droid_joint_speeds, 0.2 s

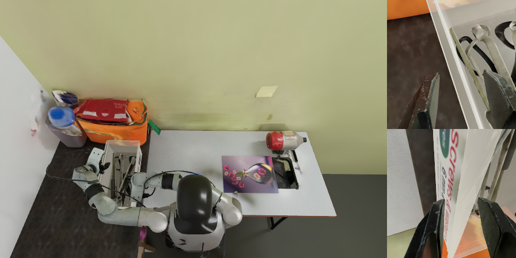R joints -138 31 79 62 13 -4 60, 176 281 206, 30 40 -86, -10 91 39, 30. L joints 57 106 58 40 -58 25 -65, 256 437 214, 64 -11 -76, -28 -96 -9, 40. Camera -152 21 1124, 56 -1 -83, 0 -100 1

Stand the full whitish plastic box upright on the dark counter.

[-0.02, 0.10, -0.02, 0.27, 0.01, -0.20, 0.05, 0.61, 0.00, 0.02, 0.01, 0.03, 0.03, 0.03, -0.01, 0.49]
